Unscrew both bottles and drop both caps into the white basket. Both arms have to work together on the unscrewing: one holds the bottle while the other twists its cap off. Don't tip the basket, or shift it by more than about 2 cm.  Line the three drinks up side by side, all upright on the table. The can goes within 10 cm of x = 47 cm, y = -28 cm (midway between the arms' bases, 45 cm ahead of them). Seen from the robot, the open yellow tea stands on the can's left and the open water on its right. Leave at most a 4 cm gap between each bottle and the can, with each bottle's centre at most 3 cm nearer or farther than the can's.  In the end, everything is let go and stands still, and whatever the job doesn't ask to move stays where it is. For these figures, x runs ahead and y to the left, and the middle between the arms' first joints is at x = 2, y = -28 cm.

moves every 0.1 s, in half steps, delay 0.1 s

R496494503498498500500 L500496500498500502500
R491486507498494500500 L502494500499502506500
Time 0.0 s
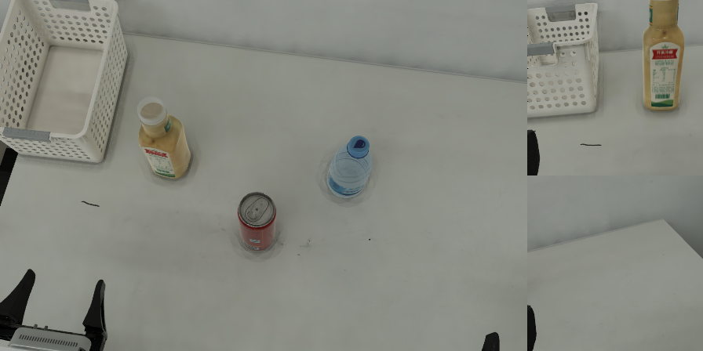C569 R586693260526519595593521470089 L435694282511518598599507487088

R478470517492488501500 L504484501496504513500
R467450525490482502500 L507472503493506519500
R451422540490472500500 L509454505490510528500
R439410550488468500500 L511432506491512534500
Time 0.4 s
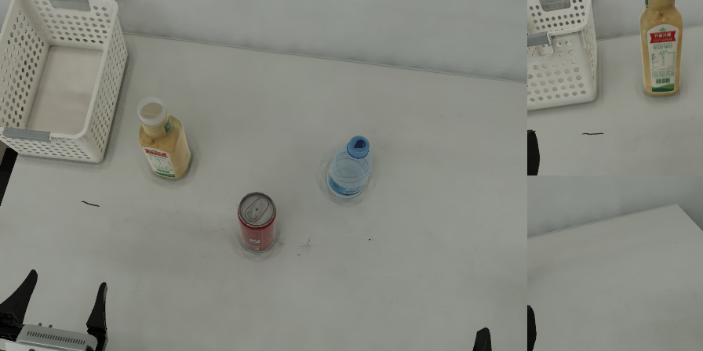C569 R582692262518527595595521476089 L435696282512525596598514484088

R426414556484464500500 L512424510491516536495
R418420559482462499500 L512426512490516540495
R408434559479462497500 L510428515488516538493
R404442559479464495500 L511430517488518540495
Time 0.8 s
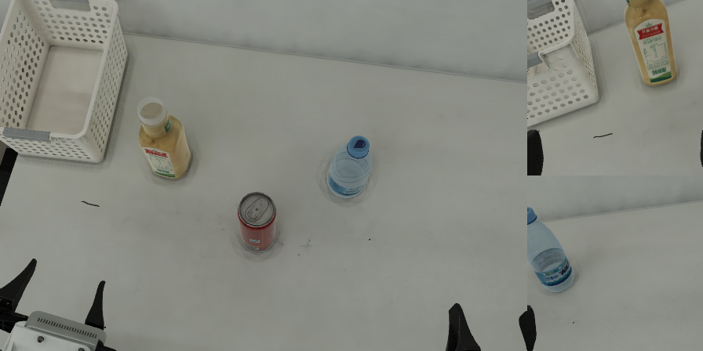C569 R570682271496539592598520495089 L437689283514536592591532474083

R397454556479468493494 L511434519486518539494
R395460552478468491494 L509436519486520539500
R388468549480470487495 L507438521486520539494
R384476546479470485500 L508442523486522539495
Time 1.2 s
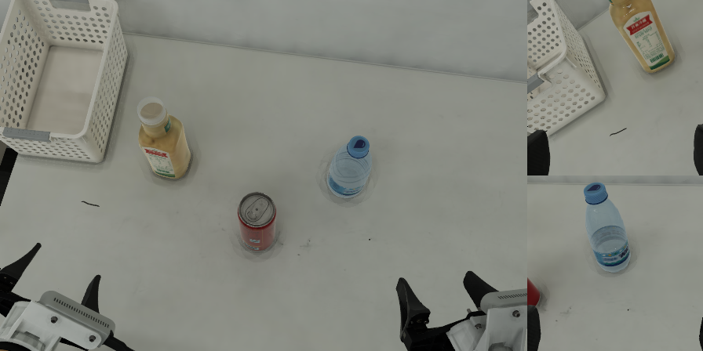C569 R552678279480554582598518513084 L438682285514548586578549460076

R379484543479472485500 L510444525485524537494
R381490540481474483500 L512446526485526533500
R382496538483478480500 L512446526484526531494
R382504536485482480500 L512446526484526531500
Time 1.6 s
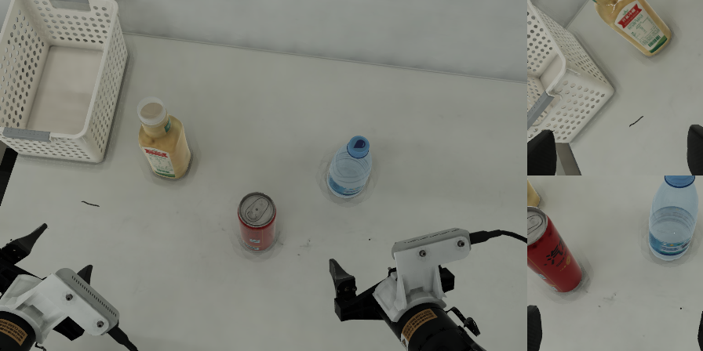C569 R531681287473569567596512526083 L439676288513560579558560445069

R390510537487486480500 L512450526484526529494
R401512537489490479500 L512452524484526527500
R420506534493494483500 L509456521487524522500
R438498530496496484500 L509460517489520518500
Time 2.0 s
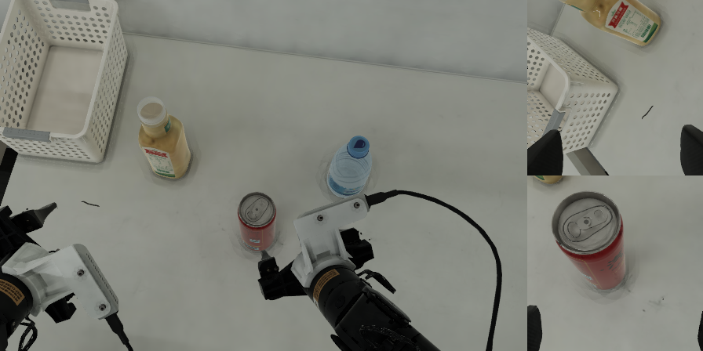C569 R508691293476581553594504535083 L440671294512572569535562430062

R465484524500498490500 L507466509494514511500
R482472517505500493500 L509470505495508505500
R499458508508500497500 L506476501
R507450505510502498500 L506476497
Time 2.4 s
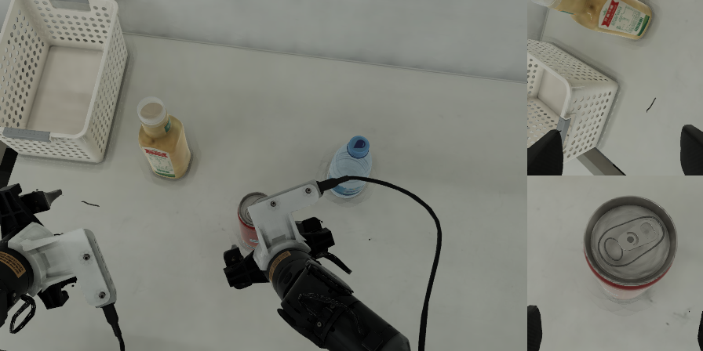C569 R502697296480584550593501536083 L440670296511576564527560425062

R513446504510502500500 L505476495
R515444504510502500500 L503476495
R515444504510500500500 L503476495
R514444502510500500500 L504482497
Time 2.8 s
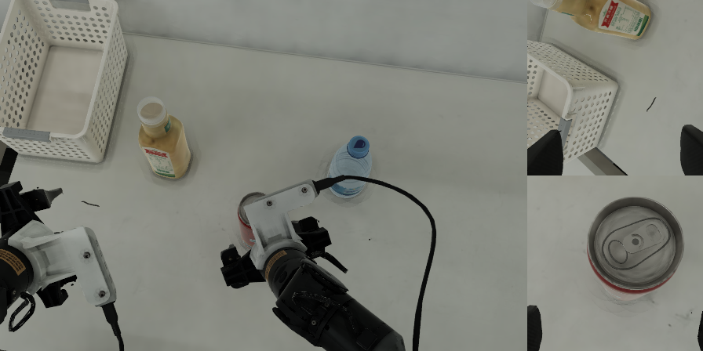C569 R501697296481585550593500536083 L440669296511576564526560424062

R512450502510500500500 L504490497
R508464501508500501500 L502496498
R504482501
R502494500
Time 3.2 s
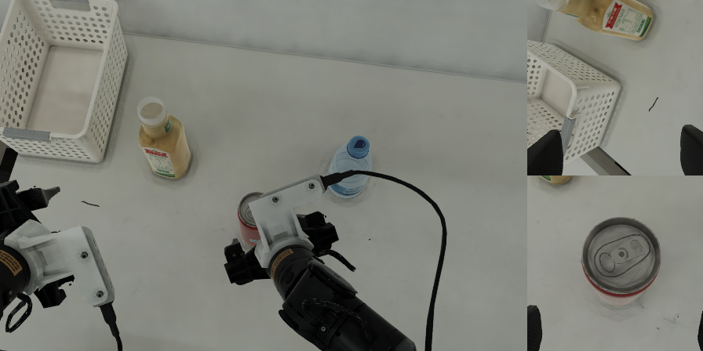C569 R503690297481582554593499535083 L440667296511576564526560424062

hold
hold
hold
hold
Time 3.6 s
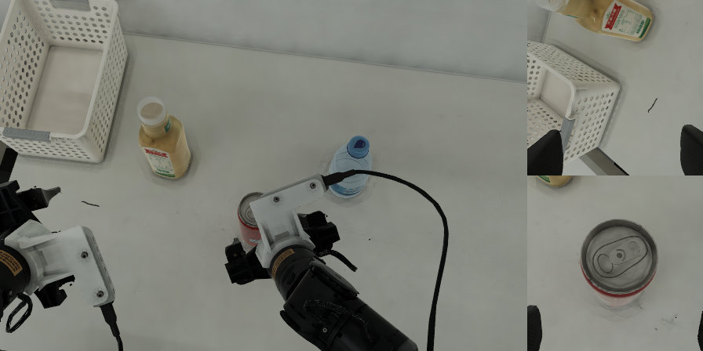C569 R503690297481582554593499535083 L441667296511576564526560424062

hold
R494512513
R489524524
R480544541
R476560554
R481548545
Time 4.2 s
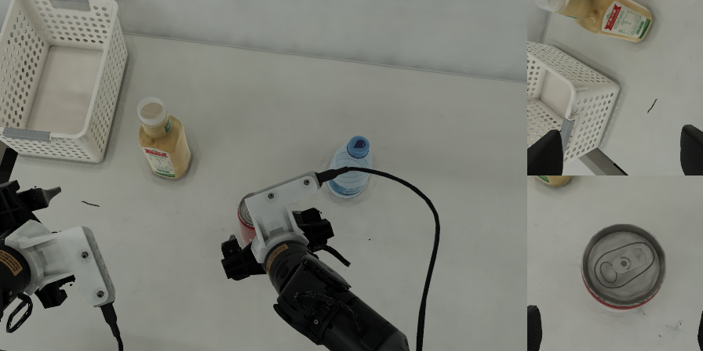C569 R501694299481583553593499535083 L441667296512576564527560424062

R482544543
R483542545
R484536541
R489530534
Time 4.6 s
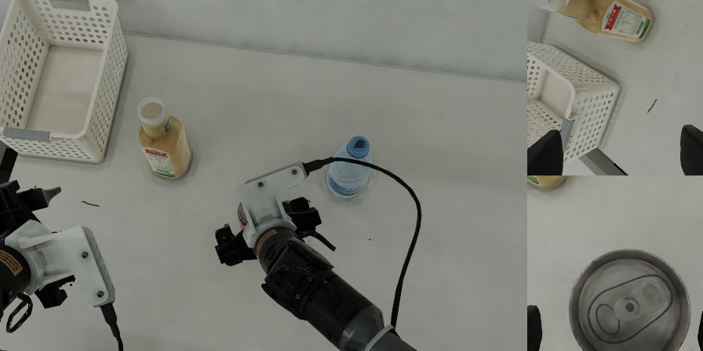C569 R499703306482583553593498536083 L441667296512576564527560424062

R493512521
R496502515
R498496510503502504460
R497494509501502504460
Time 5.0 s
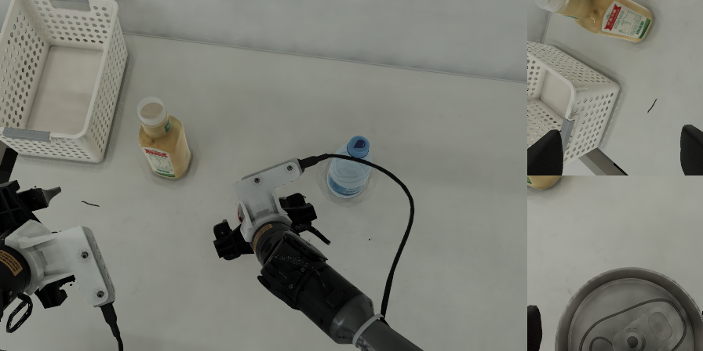C569 R498706308482583553593498536076 L441667296512576564527560424062

R497496509501500504460
R497498507501500504460
R499498504500500502460
R499498504500500502460
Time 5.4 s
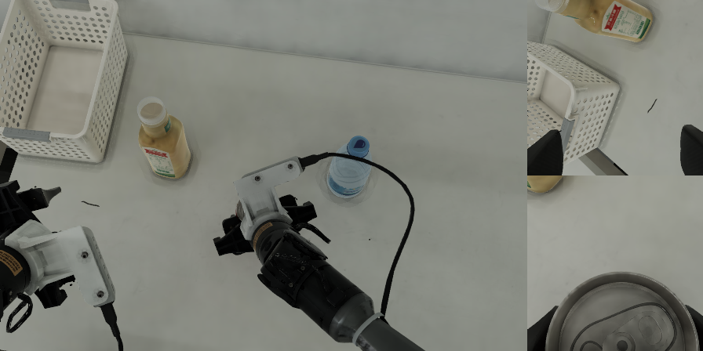C569 R498706309482583553594498535056 L441667296512576564527560424062

R498480502
R498462502
R500442500
R500424498
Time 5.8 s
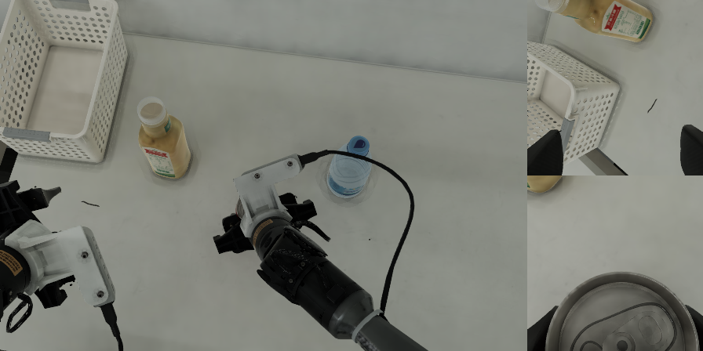C569 R498705309482584552593498535056 L441667296512576564527560424062

R498432498
R500448498505500505490
R500462498505500505490
R500468498505500505490
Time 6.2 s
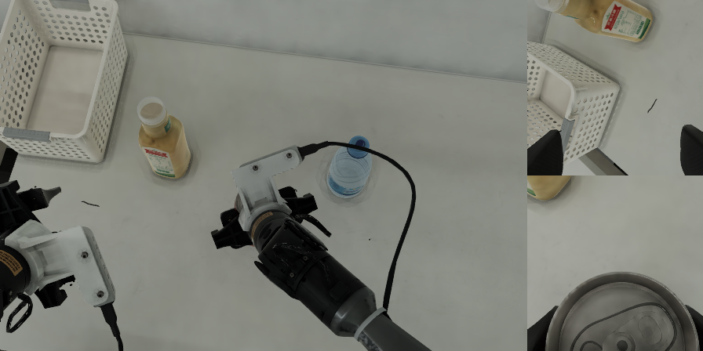C569 R498700309483584551593498535057 L441667296512576564527560424062

R500468498505500505490
R500468498505500503490
R498474498
R498482500
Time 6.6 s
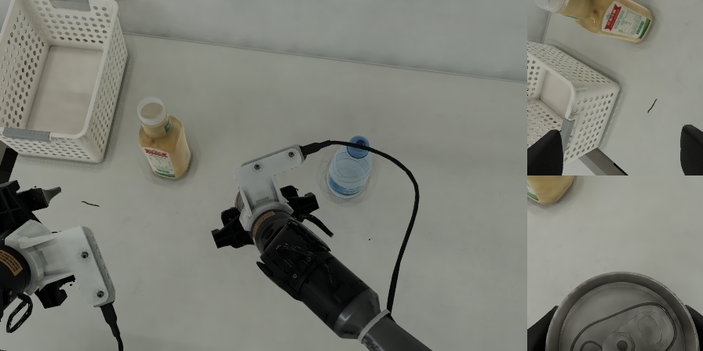C569 R498698309482584552594498535057 L441667296512576564527560424062

R496490501
R496496501
hold
hold
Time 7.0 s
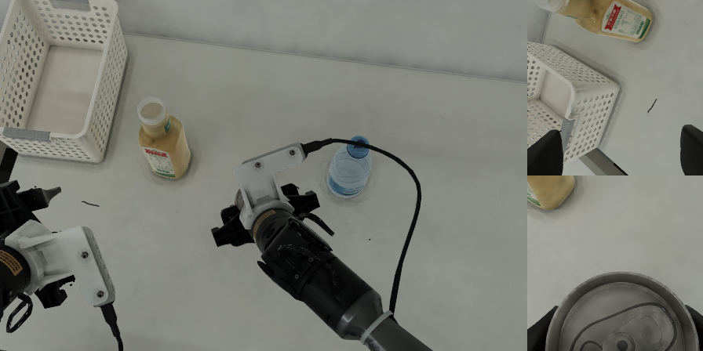C569 R498697309481583553594499535057 L441667296512576564527560424062

hold
R501500506
R504500514
R511500535500496500490
R520502554500494500490
R532506580500492498490
